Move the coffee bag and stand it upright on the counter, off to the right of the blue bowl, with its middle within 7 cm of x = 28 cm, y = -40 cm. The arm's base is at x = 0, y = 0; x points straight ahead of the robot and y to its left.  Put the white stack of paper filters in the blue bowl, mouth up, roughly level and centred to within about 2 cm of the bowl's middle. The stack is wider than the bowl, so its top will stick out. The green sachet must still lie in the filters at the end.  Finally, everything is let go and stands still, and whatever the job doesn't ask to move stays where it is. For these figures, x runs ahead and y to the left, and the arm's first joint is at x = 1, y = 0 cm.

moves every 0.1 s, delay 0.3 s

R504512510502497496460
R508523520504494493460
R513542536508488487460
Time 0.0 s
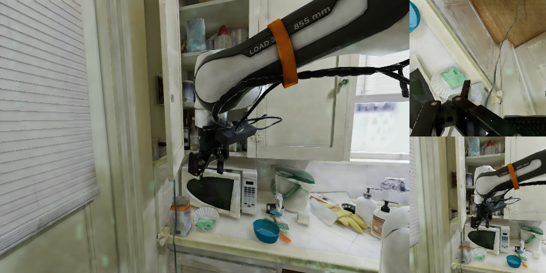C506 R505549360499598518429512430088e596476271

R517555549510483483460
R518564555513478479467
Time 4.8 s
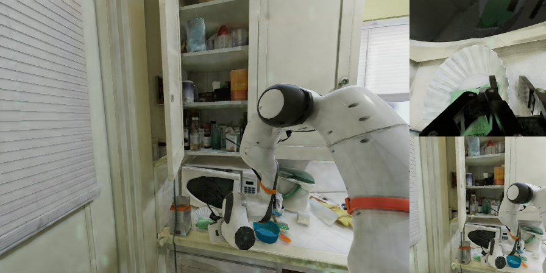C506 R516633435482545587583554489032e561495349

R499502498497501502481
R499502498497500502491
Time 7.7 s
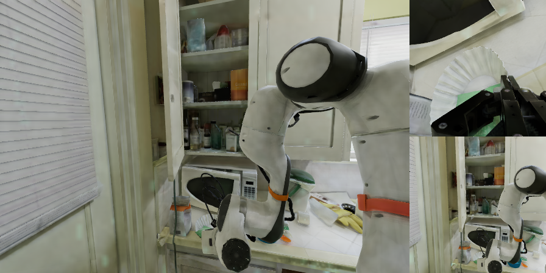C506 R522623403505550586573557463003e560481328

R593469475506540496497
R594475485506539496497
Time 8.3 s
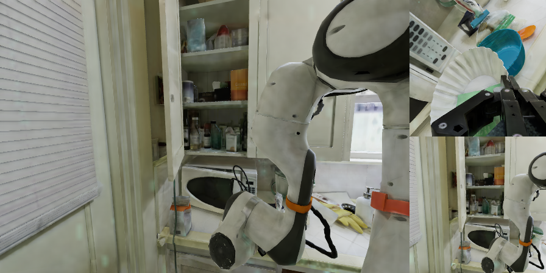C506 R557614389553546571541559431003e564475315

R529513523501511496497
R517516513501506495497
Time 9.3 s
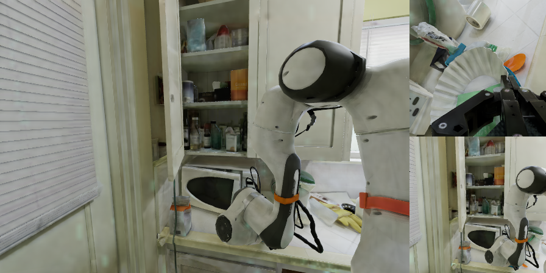C506 R575622400569547555522559422003e564481330

R507494500502501497497
R504496499
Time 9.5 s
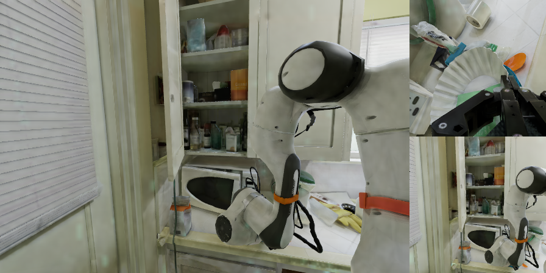C506 R575621400569546555522559423003e564481331

R502498499
R501499498
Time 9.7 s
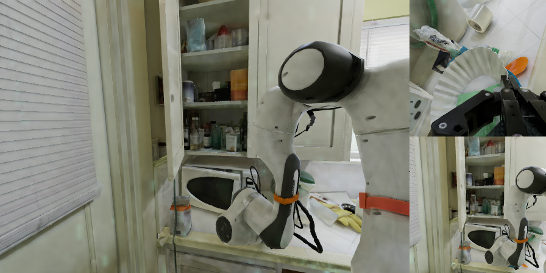C506 R576620400570545556523560423003e564481331

hold
hold
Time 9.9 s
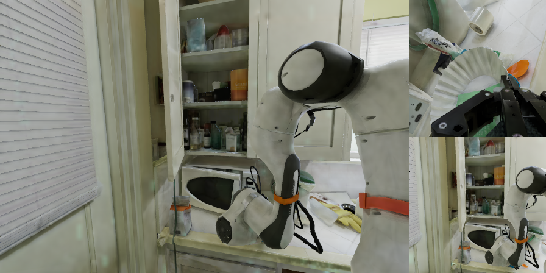C506 R576620400571543556523560423003e564481331

hold
hold
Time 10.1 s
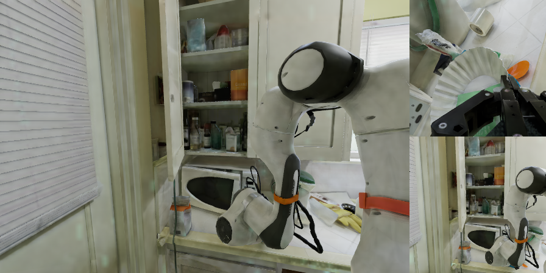C506 R577620400571543556523560424003e564481331

hold
R500502499500500503497
R500504499500500506497
R500505500499500506497
R500506500499500505497
R500503500499499504523
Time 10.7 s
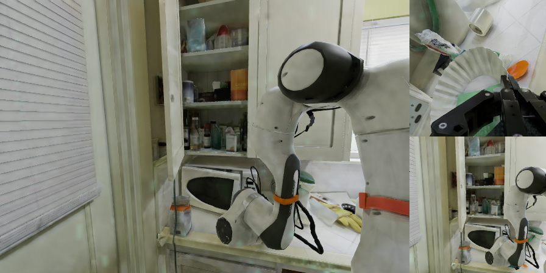C506 R577620400571543556523560424003e564481331

R500502501499499503523
R500502500499499503521
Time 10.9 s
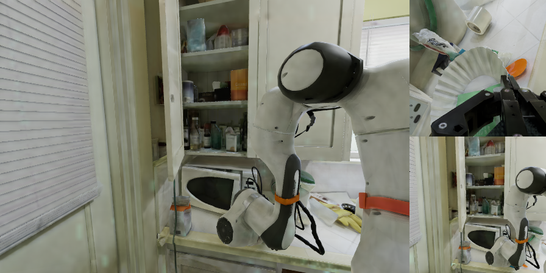C506 R577621400570544556522561424003e564481331

R500502500499500503511
hold
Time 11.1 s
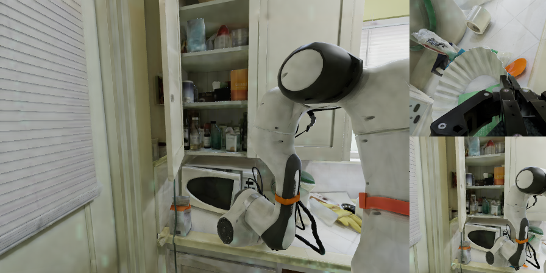C506 R577621400570545556521561424010e564481331

hold
hold
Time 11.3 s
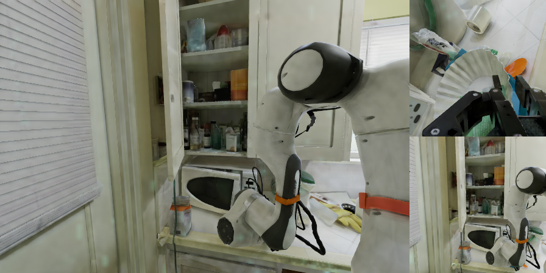C506 R577621400570545556521561424025e564481331

hold
hold
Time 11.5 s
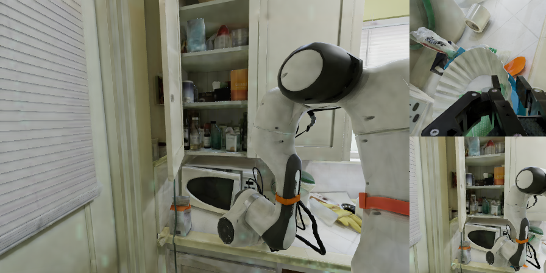C506 R576622400569546556521561424026e564481331

hold
hold
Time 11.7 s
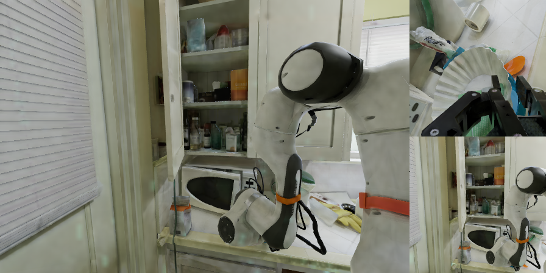C506 R577622400569547555520561424026e564481331

hold
R489492492
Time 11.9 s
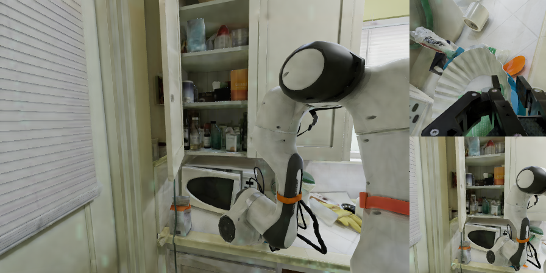C506 R577622400569547555520561424026e565481331

R479484484
R460472479498499503500
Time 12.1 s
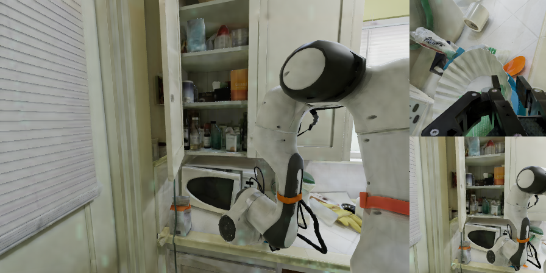C506 R577622400569547556520562424026e565481330

R445460476496499506500
R432452489493497515520
R427448502491496522520
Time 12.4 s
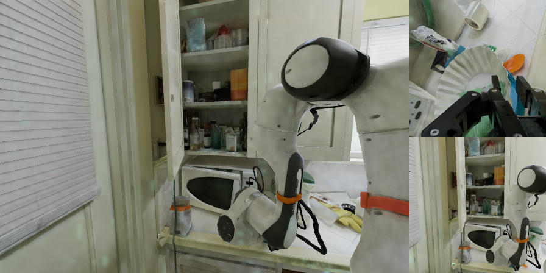C506 R574621398568548556519562424026e565480328

R426448516489496527517
R427449524487496530507
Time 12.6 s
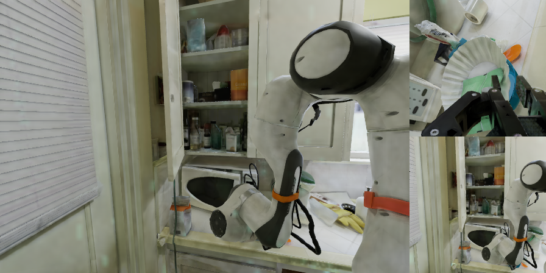C506 R565616396565552555517561422027e565477322

R428457528486495533500
R429465530485495535500
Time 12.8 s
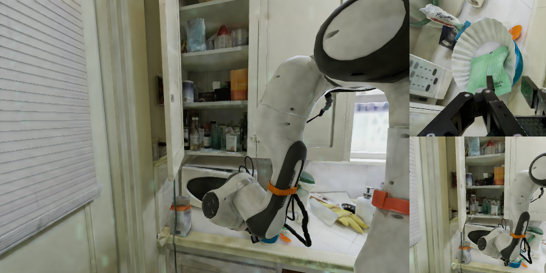C506 R554610396557562554511559420042e568474312

R431473529484495535500
R432479528484495535500
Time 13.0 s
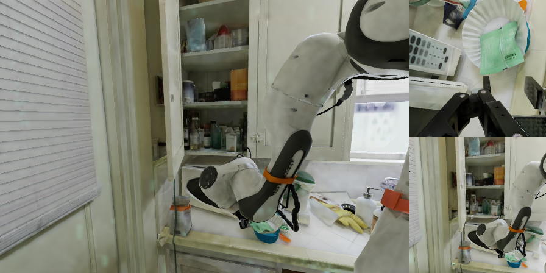C506 R543602399545574551504555417046e571472304

R432484526484494535500
R434488524484494533500
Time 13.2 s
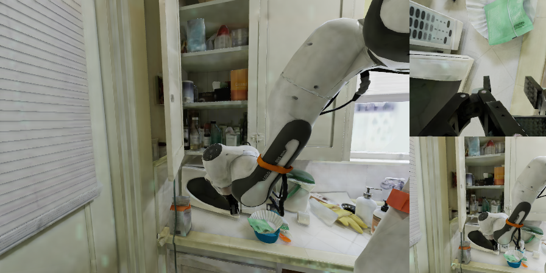C506 R532596404528584547496550413045e574472300

R449497518487495523500
R450501518488495521500
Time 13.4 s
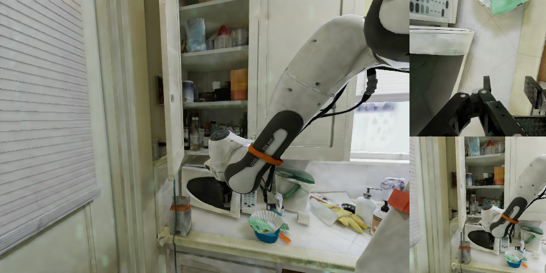C506 R523591408510591541489542410045e575471301

R459506513490495516500
R453505515488494520500
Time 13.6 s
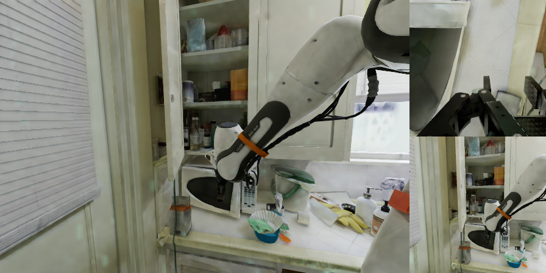C506 R516587411493593536484534407045e576472302

R460506512490495516500
R451503516488494522500
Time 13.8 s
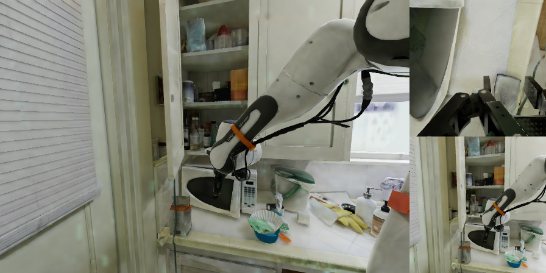C506 R510585413482593532482529406045e575472304

R443502518486493527500
R440501517485492528500
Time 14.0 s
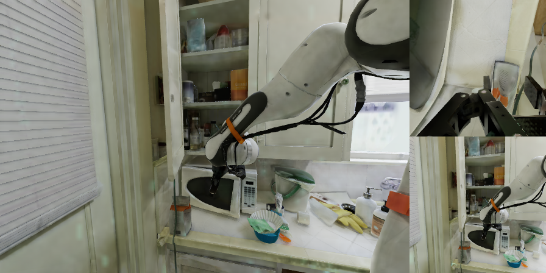C506 R506584415473592528481524405045e574472307

R442500518486492526500
R454504514490493517500
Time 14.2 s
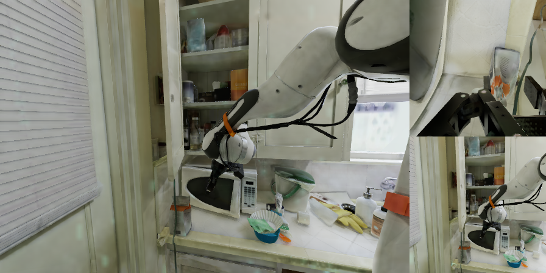C506 R502583417463589525480518404045e573473309

R466507509493495511500
R475508504495496506500
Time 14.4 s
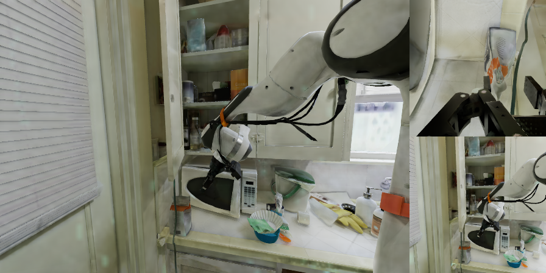C506 R496582419450585519480509402045e571474313

R480508499495496504500
R482507498496496504500
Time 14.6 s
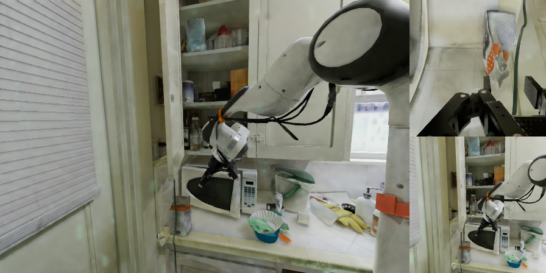C506 R491581421443581515481505402045e569475316

R482507497496496504500
R485507499497497503500
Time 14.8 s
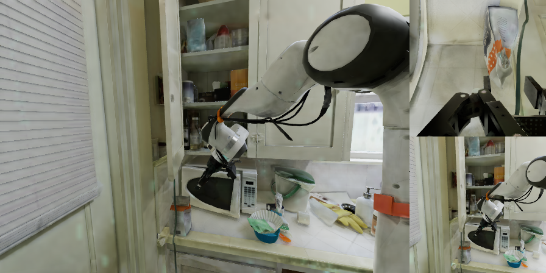C506 R490581422442580515481504402045e568475318

R490507500498498501500
R494504500
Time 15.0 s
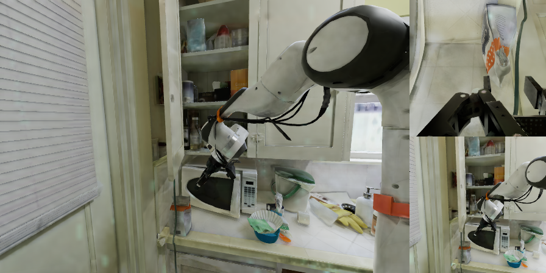C506 R489581422441580513482503402045e568476318

R496501500
R498499499
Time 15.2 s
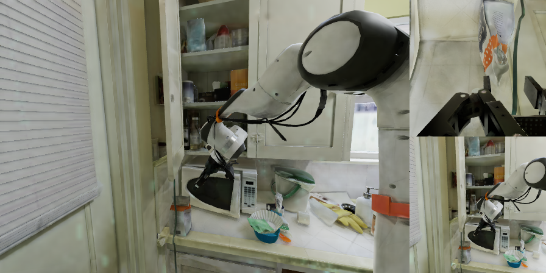C506 R487582422439579511484501401045e567476320

R500498498
R501498498
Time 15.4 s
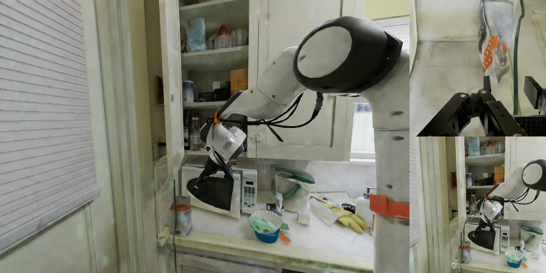C506 R486583422439579510485500401045e566477321

R502499498
R502499498
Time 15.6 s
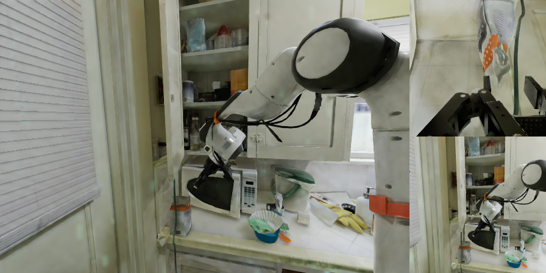C506 R485583422439579509485500401045e566477321

R502499498
R502499498
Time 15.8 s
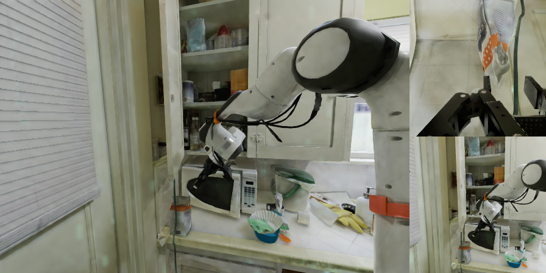C506 R485583422439579509485500401045e566477321

R502499498
R502499498
R502499498
R502499498
R502499498
R502500498
R502500498
hold
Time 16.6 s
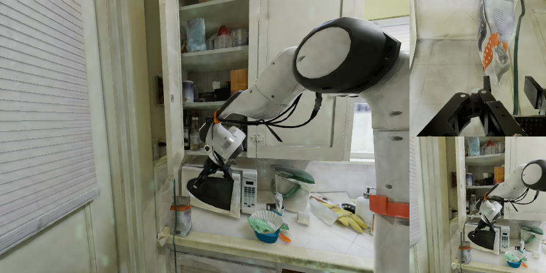C506 R485583422439579510485500401045e566477321

hold
hold
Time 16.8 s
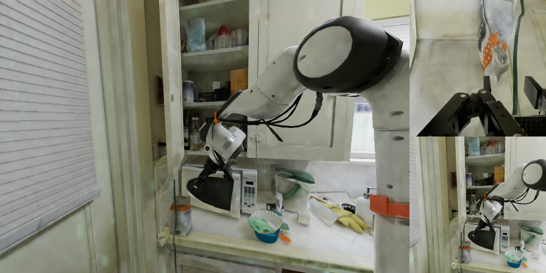C506 R485583422439579510485500401045e566477321

hold
hold
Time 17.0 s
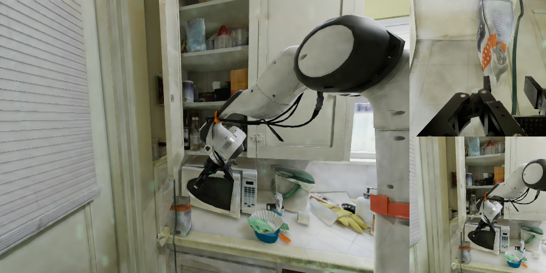C506 R486583421439579510485500401045e566477321

R492509500500502500500
R485518500500504500500
R475530500499505500500
R468541503499504500500
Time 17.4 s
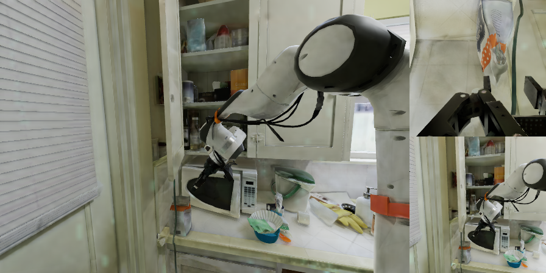C506 R486583421439579510485500401045e566477320

R468542506
R471540510
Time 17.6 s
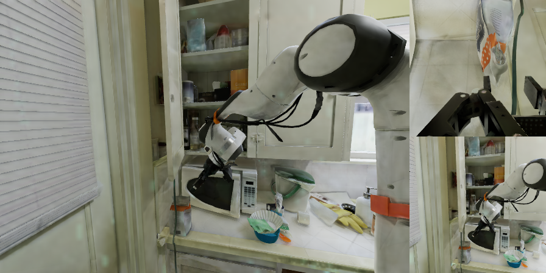C506 R484584421439579511483500402045e565477321

R476530515
R480522515
